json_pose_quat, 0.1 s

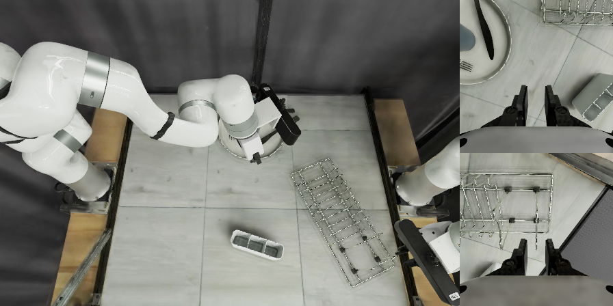R -239 -370 204, -10 22 -97, -91 -42 0, 22. L 27 13 227, -3 -22 -98, -90 -41 12, 21. Camera -310 73 984, 41 0 -91, 1 -100 0
{"right": {"position": [-0.239, -0.370, 0.204], "rotation": [0.067, -0.835, 0.536, 0.104], "gripper": 0.022}, "left": {"position": [0.027, 0.013, 0.227], "rotation": [0.101, 0.839, -0.533, 0.044], "gripper": 0.021}}

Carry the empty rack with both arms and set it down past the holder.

{"left": {"position": [0.010, 0.071, 0.252], "rotation": [0.107, 0.838, -0.534, 0.037], "gripper": 0.022}}
